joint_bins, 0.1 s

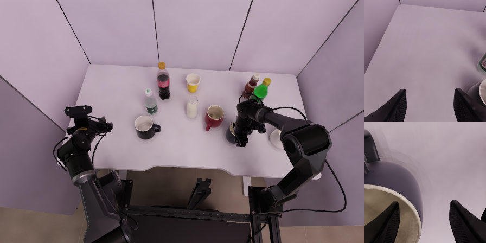R joints 22 102 -55 -2 57 113, 242 -205 73, -15 -9 -99, -99 2 15, 50. L joints 34 37 -31 -25 44 32, 210 367 243, 73 15 -66, 19 -98 -1, 49. Camera -125 46 925, 46 0 -89, 5 -100 2

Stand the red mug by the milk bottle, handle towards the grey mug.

128 124 124 128 135 128 128 128 128 128 128 128 128 128
